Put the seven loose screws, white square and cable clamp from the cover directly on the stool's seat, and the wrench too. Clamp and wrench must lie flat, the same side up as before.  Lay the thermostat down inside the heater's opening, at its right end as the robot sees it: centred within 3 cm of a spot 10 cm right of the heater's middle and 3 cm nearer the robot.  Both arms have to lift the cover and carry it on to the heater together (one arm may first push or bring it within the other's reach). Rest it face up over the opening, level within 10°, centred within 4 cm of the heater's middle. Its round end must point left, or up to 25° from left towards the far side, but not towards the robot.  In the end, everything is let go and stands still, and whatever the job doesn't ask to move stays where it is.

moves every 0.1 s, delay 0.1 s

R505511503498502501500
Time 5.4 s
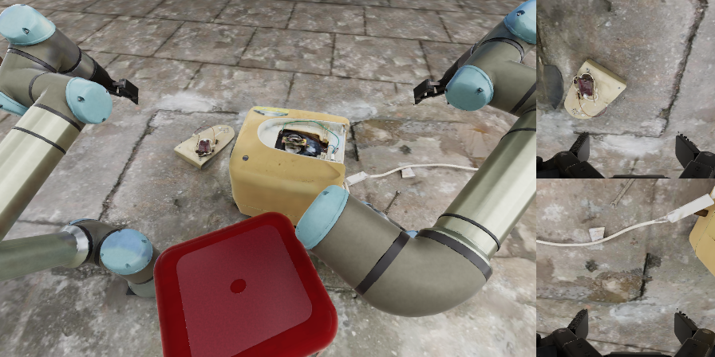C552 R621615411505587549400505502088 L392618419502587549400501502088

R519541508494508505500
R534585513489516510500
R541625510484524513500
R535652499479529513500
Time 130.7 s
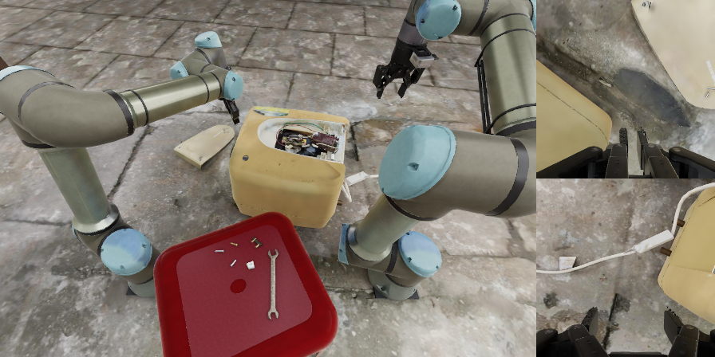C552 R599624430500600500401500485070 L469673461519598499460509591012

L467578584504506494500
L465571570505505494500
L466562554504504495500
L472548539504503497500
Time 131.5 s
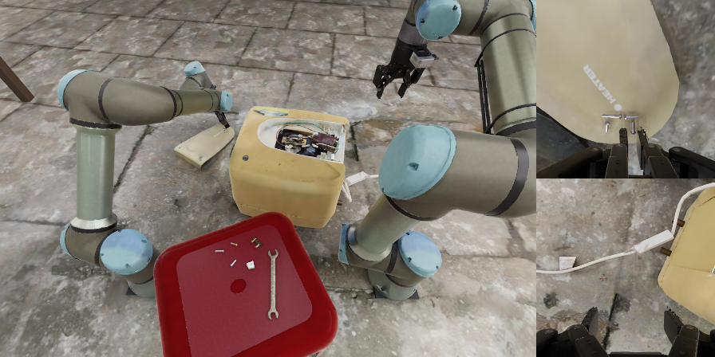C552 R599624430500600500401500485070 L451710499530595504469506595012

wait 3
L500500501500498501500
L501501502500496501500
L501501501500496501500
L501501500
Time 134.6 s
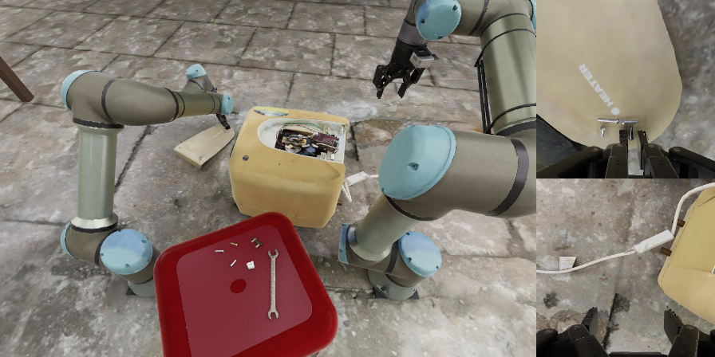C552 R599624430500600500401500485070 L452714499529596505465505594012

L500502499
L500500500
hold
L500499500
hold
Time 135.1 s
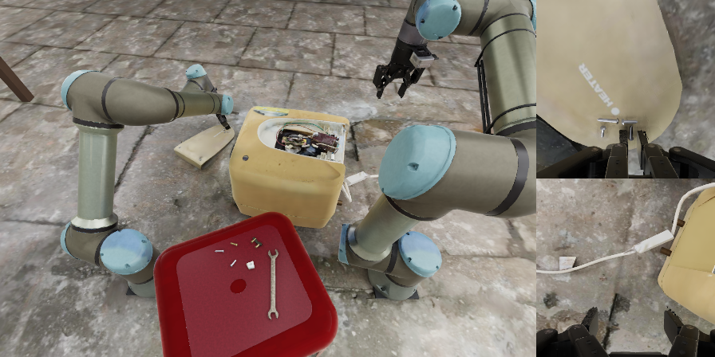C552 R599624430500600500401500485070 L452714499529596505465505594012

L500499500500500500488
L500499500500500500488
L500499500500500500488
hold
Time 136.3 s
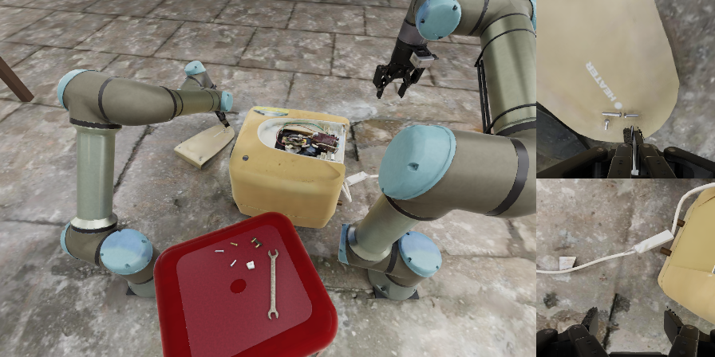C552 R599624430500600500401500485070 L452708499528596505465506594004

L510442468500503505496
L511446465500504506496
L513447462500504507496
L513447462500504506496
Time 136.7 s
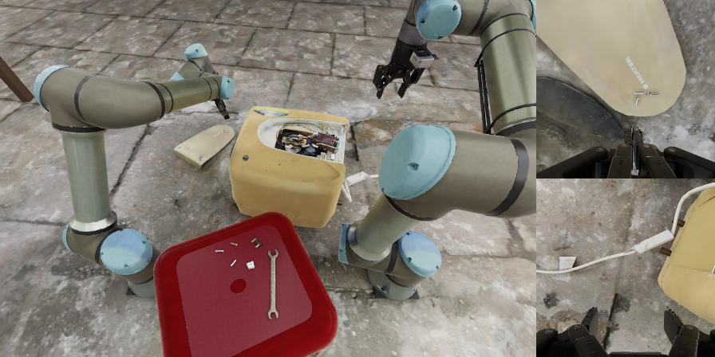C552 R599624430500600500401500485070 L455688488522597504469504595004

L512447462499504506496
L512447462499504506496
L512447463499504506496
L513446463500504506496
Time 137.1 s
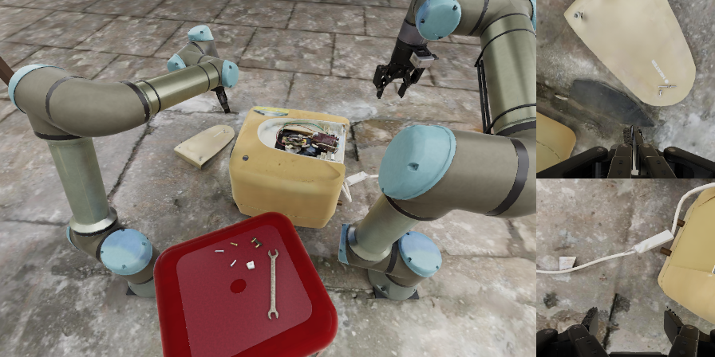C552 R599624430500600500401500485070 L459669474515599502473502596004

L512446463500504506496
L513446463500504506496
L512446463500503506496
L513446463500504506496
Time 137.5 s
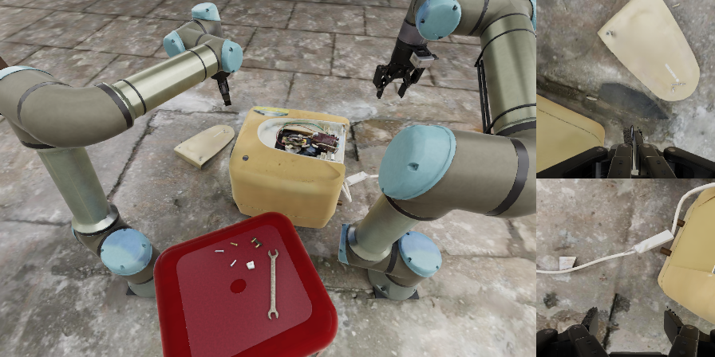C552 R599624430500600500401500485070 L464649461507600501478501598004

L510454468500503505496
L509461474499503504496
L505479486
L503491494
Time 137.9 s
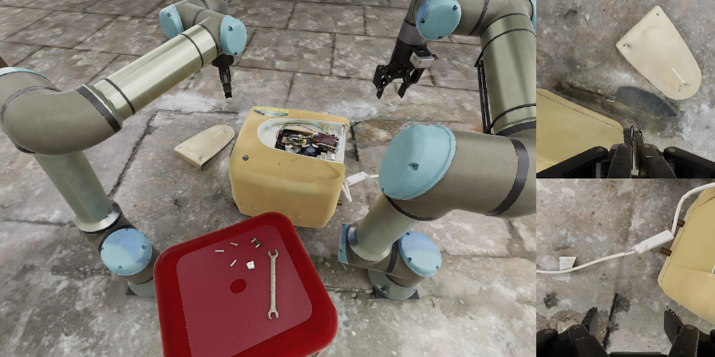C552 R599624430500600500401500485070 L467633450501600500482500598004

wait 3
L503500497
L513500490500502500496
L527499478500505500496
L541499464500509500496
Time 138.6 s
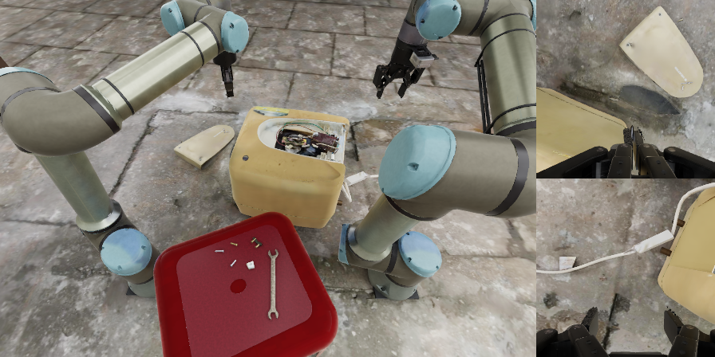C552 R599624430500600500401500485070 L470632447500600500484500599004

L551498450500511500496
L558498437500513500496
L561498424500515500496
L561499412500517500496
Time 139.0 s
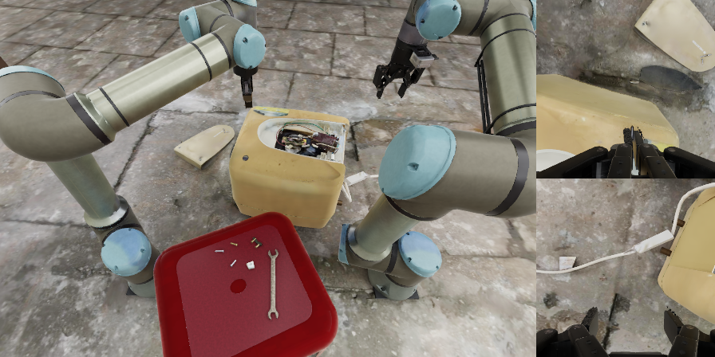C552 R599624430500600500401500485070 L489631428500600500498500600004

L558500401500519500496
L553500392500520500496
L544500384500521500496
L533501380500521500496
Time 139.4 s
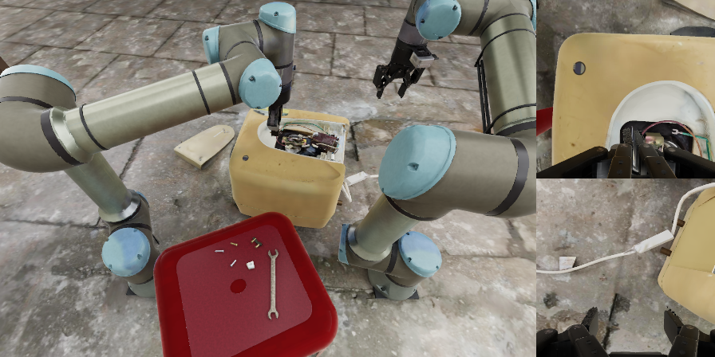C552 R599624430500600500401500485070 L509631391500600500522500598004

L521503378500522500496
L510503379500522500496
L498504382500522500496
L488504389500521500496
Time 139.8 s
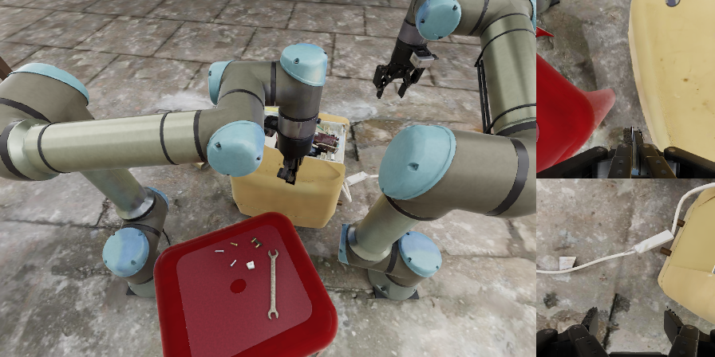C552 R599624430500600500401500485070 L516632347500600500548500588004

L479506397500520500496
L473506406500520500496
L468506416501518500496
L466506428501517500496
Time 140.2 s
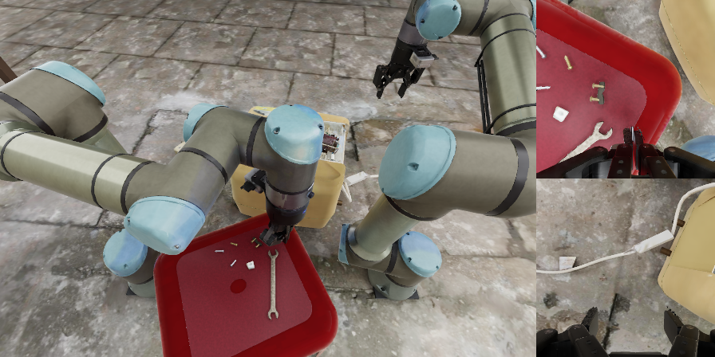C552 R599624430500600500401500485070 L508634310500600500568500573004

L466506439500515500496
L468506451500513501496
L473504462500510501496
L479504473500507500496
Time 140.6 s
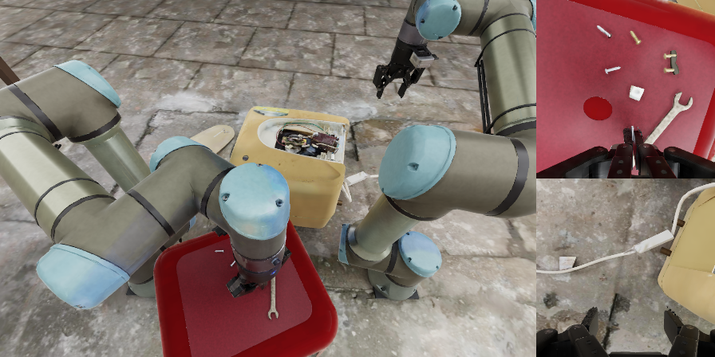C552 R599624430500600500401500485070 L496635289500600500581500559004

L487503484500505500496
L494502493
hold
hold
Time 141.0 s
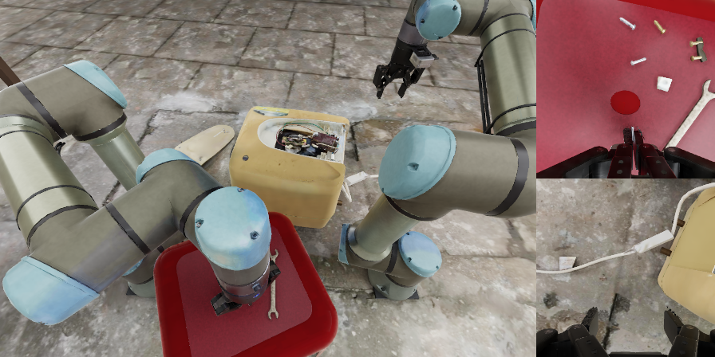C552 R599624430500600500401500485070 L491636283500600500584500555004

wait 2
L501502500
L500505500
L500506500
L500507500
L500505500
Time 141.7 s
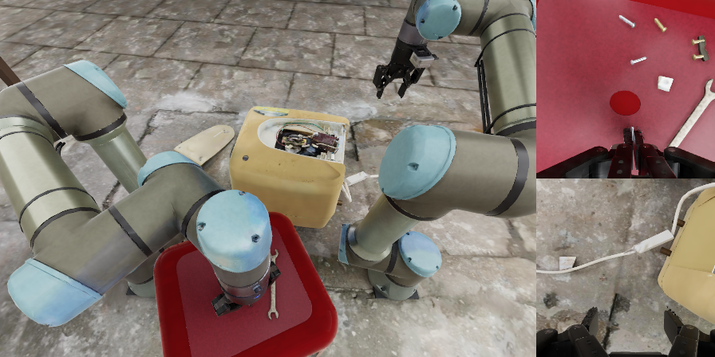C552 R599624430500600500401500485070 L491638283500600500584500554005

L500504500
L500503500
hold
L500501500500499500514
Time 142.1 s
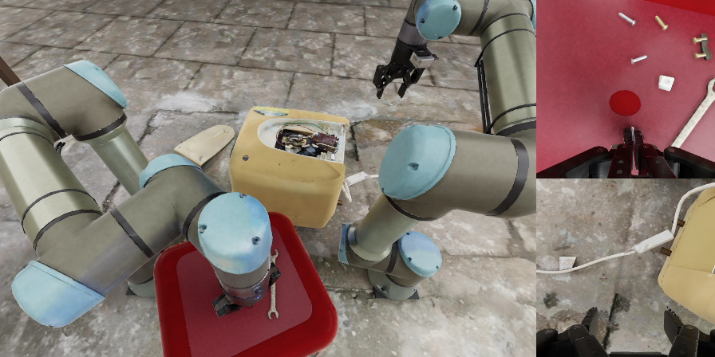C552 R599624430500600500401500485070 L492639283500600500584500554004

L499501500500499500508
L499501500500500500508
hold
hold
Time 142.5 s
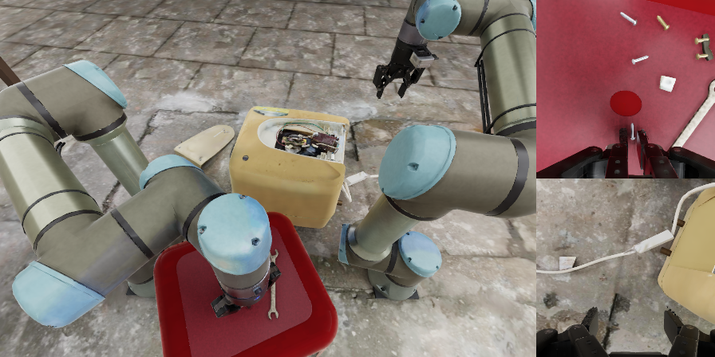C552 R599624430500600500401500485070 L491639283500600500584500555012

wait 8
L500494500
L500488500
L501475500
L501469500
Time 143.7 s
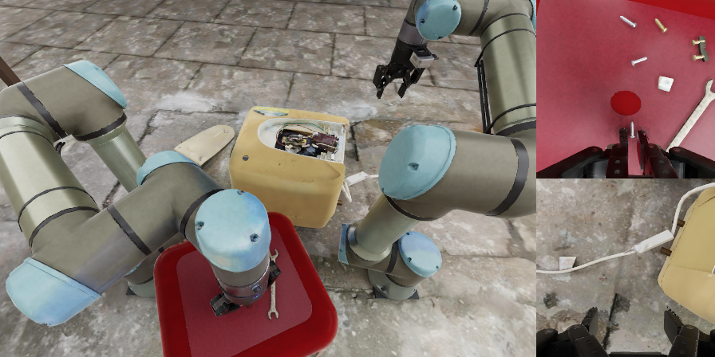C552 R599624430500600500401500485070 L491636283500600500584500554012

L501477500
L500490501
hold
hold
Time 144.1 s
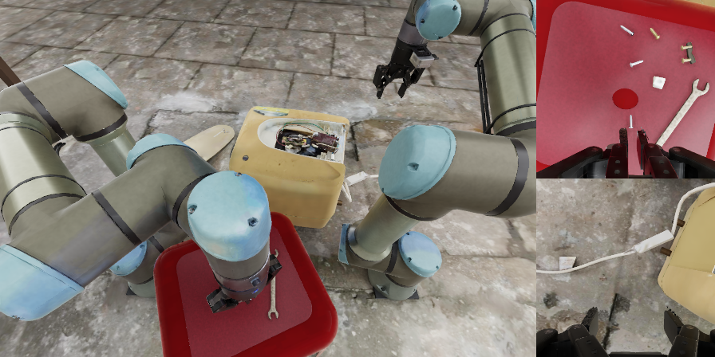C552 R599624430500600500401500485070 L491630283500600500584500554012

L502500503500499500500
L504500513500497500500
L508499528500494500500
L510499544500492500500
L511499558500489500500
L508500570500487500500
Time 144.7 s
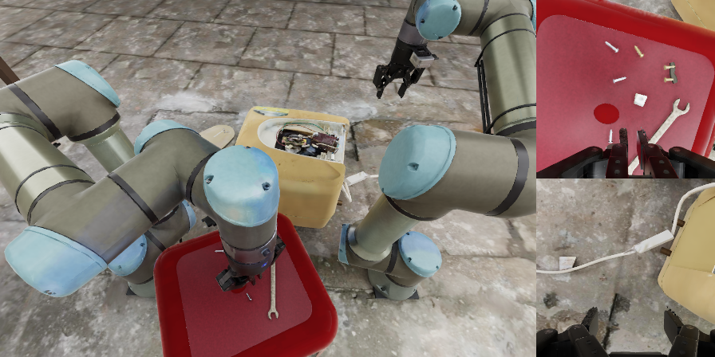C552 R599624430500600500401500485070 L494629294500600500579500561012

L504500580500485500500
L497500588500484500500
L489499593500482500500
L480499594500481500500
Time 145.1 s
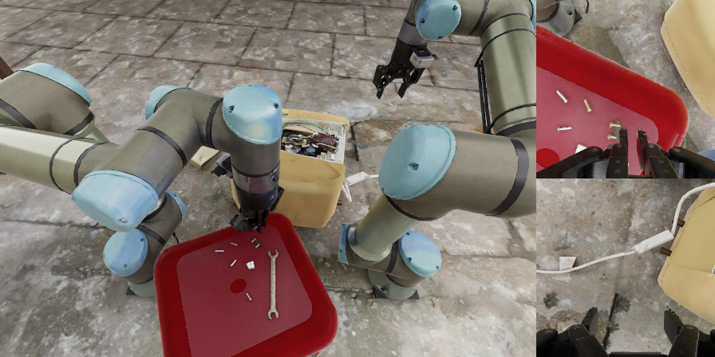C552 R599624430500600500401500485070 L496629323500600500566500575012

L470499593500481500500
L461500590500481501500
L453500584500482501500
L448500576500482500500
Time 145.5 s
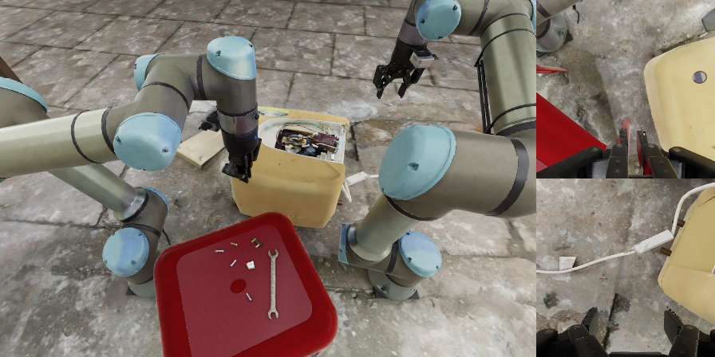C552 R599624430500600500401500485070 L485629357500600500547500588012

L444500567500483500500
L444500557500483500500
L446500547500485500500
L451500537500487500500
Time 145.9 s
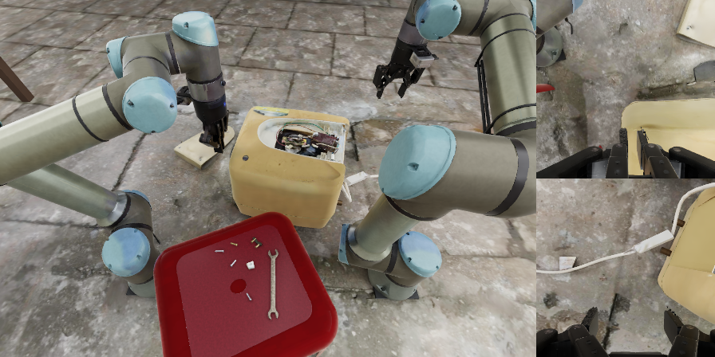C552 R599624430500600500401500485070 L465629381500600500526500596012

L458500528500490500500
L468500519500493500500
L479501511500496500500
L491501504
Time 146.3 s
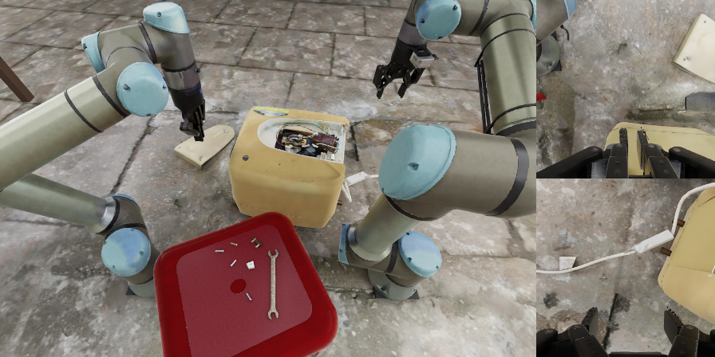C552 R599624430500600500401500485070 L451628391500600500515500599012

L497501501
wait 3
L503501504
L512505515499498499500
L525512532498495497500
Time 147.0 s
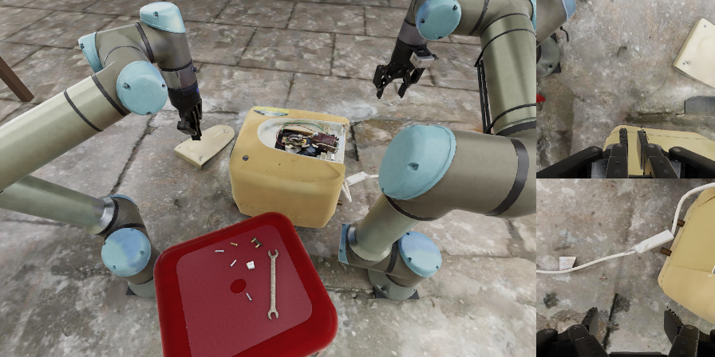C552 R599624430500600500401500485070 L450629392500600500513500599012

L536521551498493495500
L542532569498492494500
L541544586497491493500
L534557599497489493500
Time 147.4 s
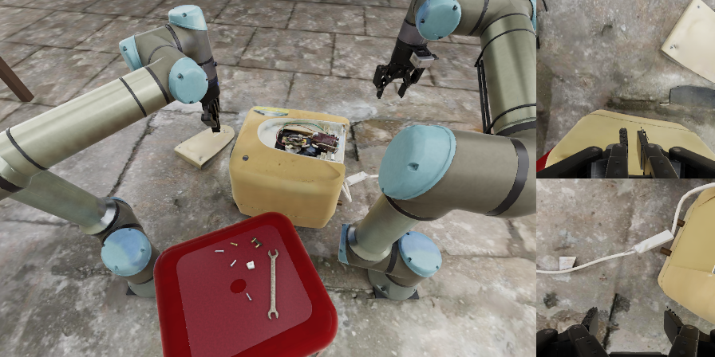C552 R599624430500600500401500485070 L463638412506600498505502600012

L523570609498488492500
L510582613499488491500
L496590612499489491500
L482594605500489491500
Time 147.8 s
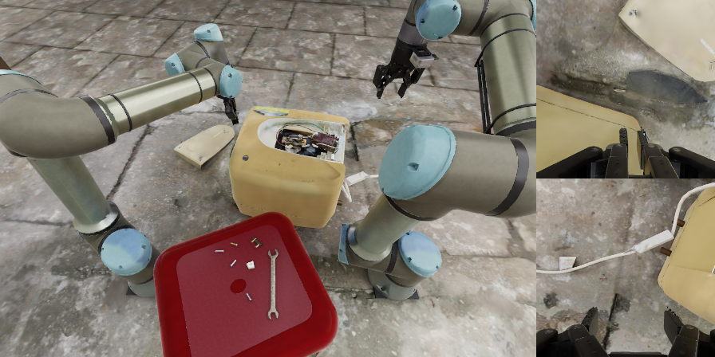C552 R599624430500600500401500485070 L471664450517598497491505599012

L471594593500490492500
L464589578501491493500
L464578561501493494500
L469561544501494496500
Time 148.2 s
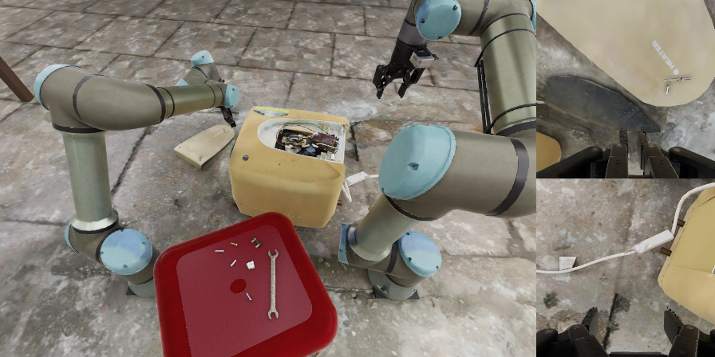C552 R599624430500600500401500485070 L461697483527596500479506598012

L479538526501496497500
L491516511
L498504503
hold
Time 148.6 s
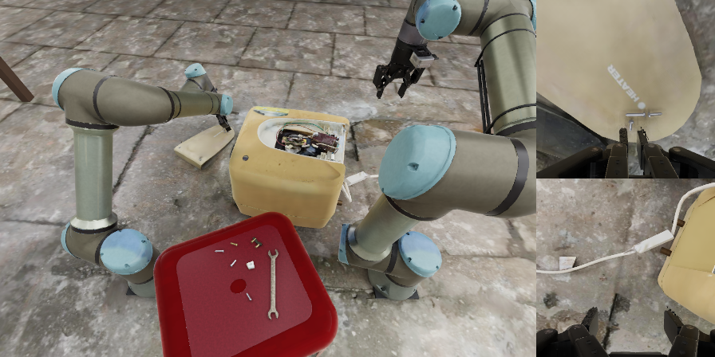C552 R599624430500600500401500485070 L454710492530595502475506597012

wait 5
L500500500499501500500
L500501500
L500501500
L499502500
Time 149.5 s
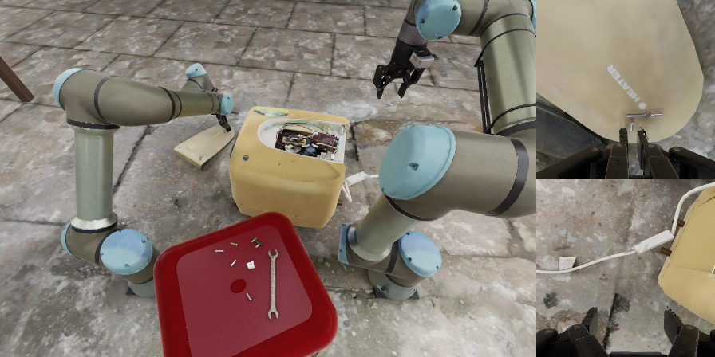C552 R599624430500600500401500485070 L454710492530595501476507597012

L499502499
L499502499
L500502499
L500502500
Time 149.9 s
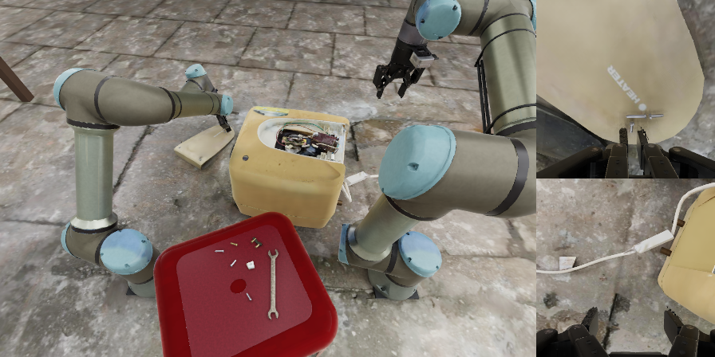C552 R599624430500600500401500485070 L454711492530595501476507597012

L500503500
L500502500
L500502500
hold
L500502500
L500502500
L500502500
L500502499
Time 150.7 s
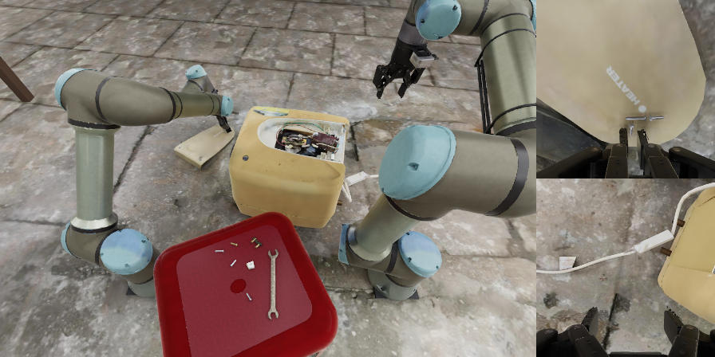C552 R599624430500600500401500485070 L454712492530595501476507597012

L500502499
L500502499
L500502500
L500502500
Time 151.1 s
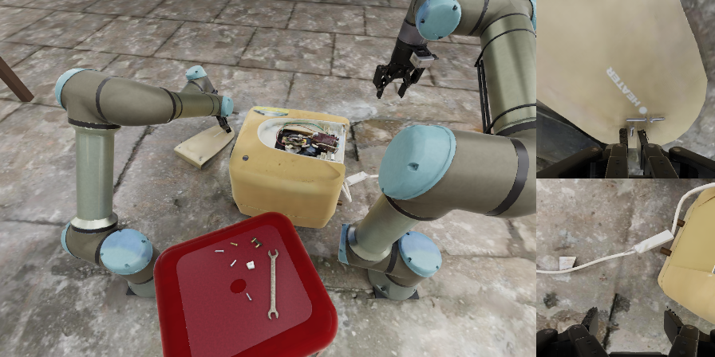C552 R599624430500600500401500485070 L454712492530595501476507597012

L500502500
L500502500
L500502500
L500502500
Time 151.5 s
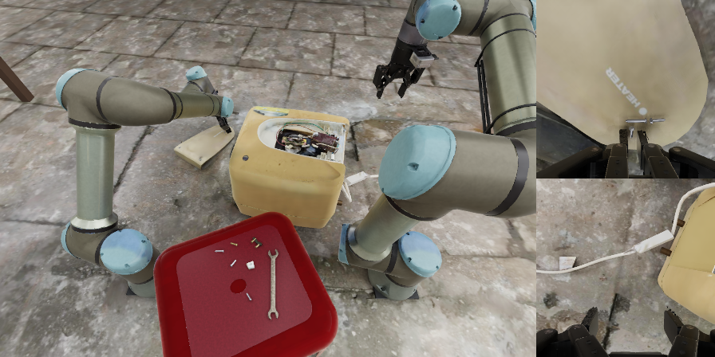C552 R599624430500600500401500485070 L454713492530595501476507597012

L500502500
L500502500
L500500500
hold
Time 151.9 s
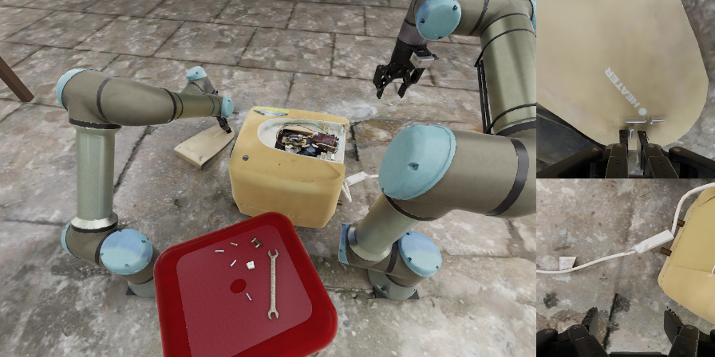C552 R599624430500600500401500485070 L454713492530595501476507597012

L500499500
hold
L500499500500500500488
L500499500500500500488
L500499500500500500488
hold
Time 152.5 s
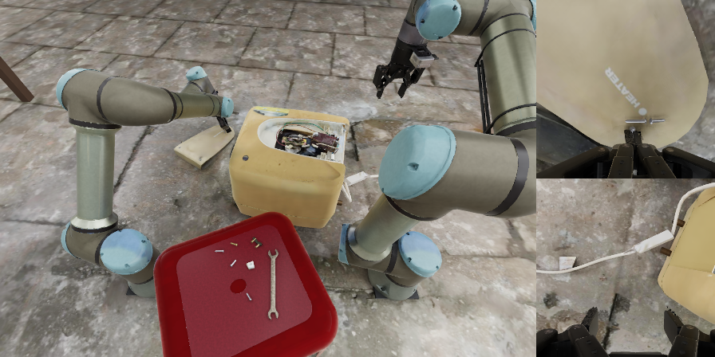C552 R599624430500600500401500485070 L454713492530595501476507597002

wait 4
L500488500
L501477499
L503458491501501502498
L506449484501502503498
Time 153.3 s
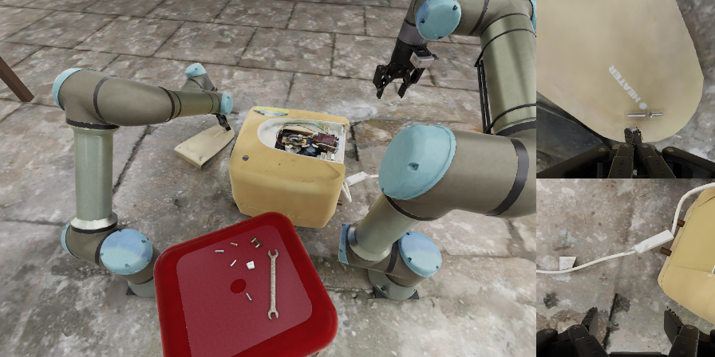C552 R599624430500600500401500485070 L454708491530595501476507597002

L509443474501503505498
L510446470500503506498
L511446467500503507498
L511447468500503507498
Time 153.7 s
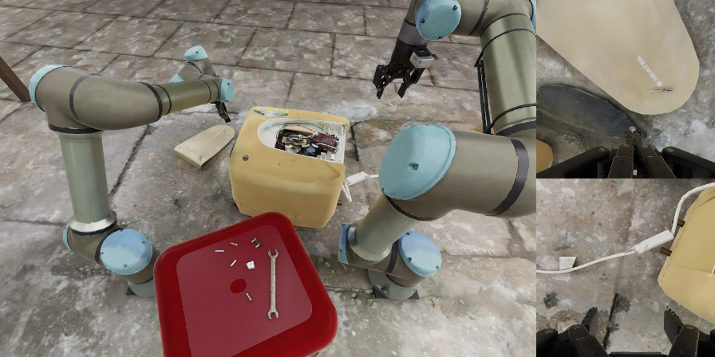C552 R599624430500600500401500485070 L457688482524597501479505598002

L511446468500503507498
L511446469501503506498
L511445468501503506498
L511446468501504506498
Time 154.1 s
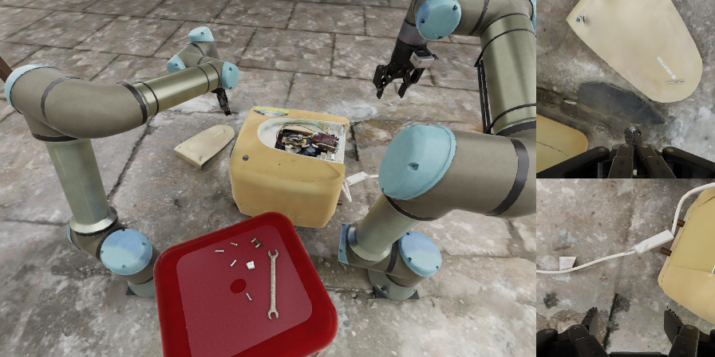C552 R599624430500600500401500485070 L460669471515599500482503598002

L511445468500504507498
L511446469500504507498
L511446469500503507498
L511446468501503506498
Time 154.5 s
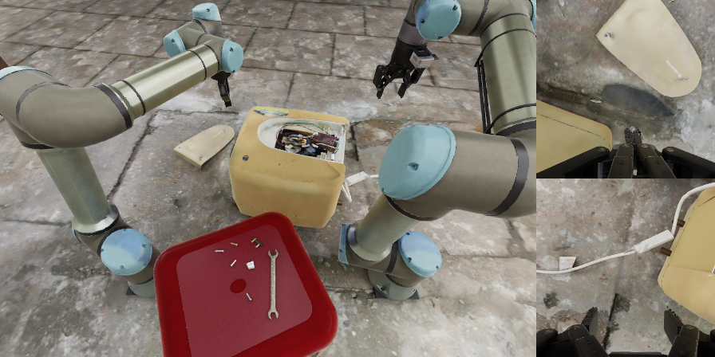C552 R599624430500600500401500485070 L464649459507600499487501599002

L509454473501502505498
L508462478501502504498
L505480489
L503491495
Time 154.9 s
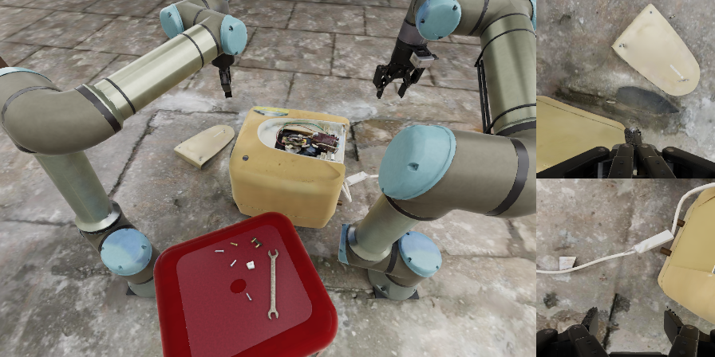C552 R599624430500600500401500485070 L467633450501600500490500599002

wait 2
L503499497
L512498488500503500498
L524497474500506500498
L536497459500509500498
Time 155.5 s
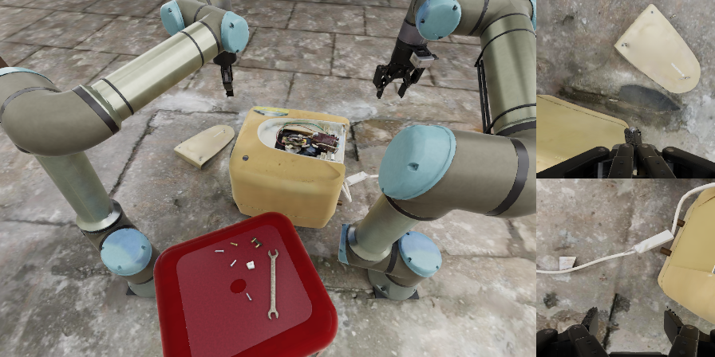C552 R599624430500600500401500485070 L470632446500600500492500600002

L544495444500510500498
L549494431500513500498
L550494417499515501498
L548495406499517501498
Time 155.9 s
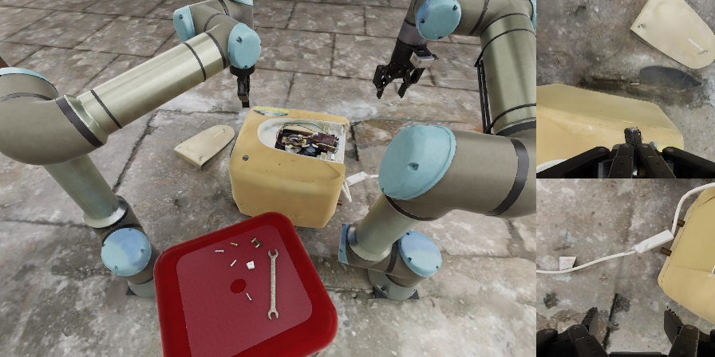C552 R599624430500600500401500485070 L486630426500600500506500600002

L543495397500518500498
L535496391500520500498
L524498387500521500498
L513500386500521500498
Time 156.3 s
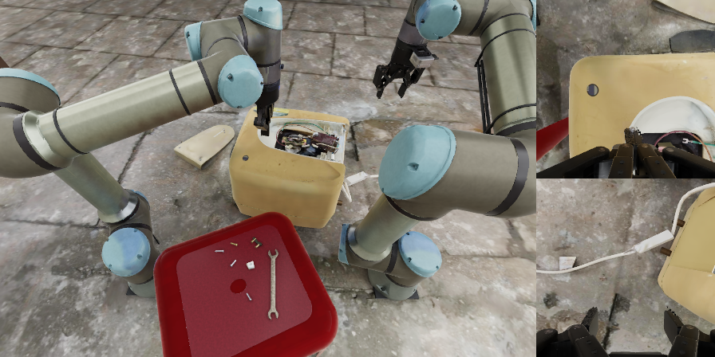C552 R599624430500600500401500485070 L501628388500600500529500596002

L501502387500521500498
L491504391500521500498
L482506398500522501498
L474508407500521500498
